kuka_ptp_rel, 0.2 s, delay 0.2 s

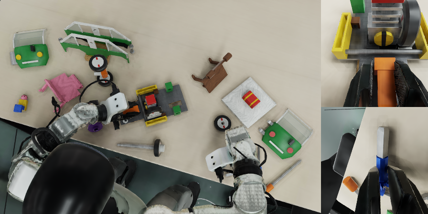R joints -72 -73 90 12 -10 -10 79, 230 -308 19, -24 -36 -90, 80 46 -39, 11. L joints -15 34 -18 -23 -18 43 -27, 286 42 28, 54 -68 -50, -79 -62 -1, 22. Camera 55 -128 928, 28 11 -95, 36 -93 0

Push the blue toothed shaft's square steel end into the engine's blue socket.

R: PTP_REL {A1 -1.07, A2 -0.99, A3 -0.44, A4 -0.41, A5 0.64, A6 -0.79, A7 1.29}
R: GRIP(0.0)
L: GRIP(0.0)
